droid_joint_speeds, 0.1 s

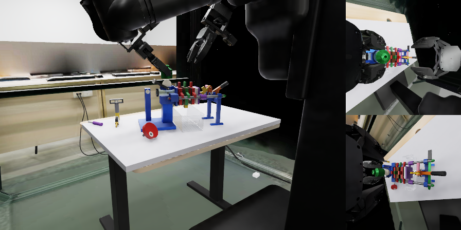R joints 61 -147 -73 -119 58 -45 18, 368 56 266, 19 47 -86, -93 36 0, 82. L joints -58 58 -55 -100 27 14 -86, 406 150 229, -27 -66 -70, -93 37 0, 49. Camera -407 690 313, 79 -55 -26, -57 -82 0

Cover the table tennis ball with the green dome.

[0.00, 0.00, 0.00, 0.00, 0.00, 0.00, 0.00, 0.00, 0.05, -0.03, -0.04, 0.06, -0.05, -0.11, 0.05, 0.92]
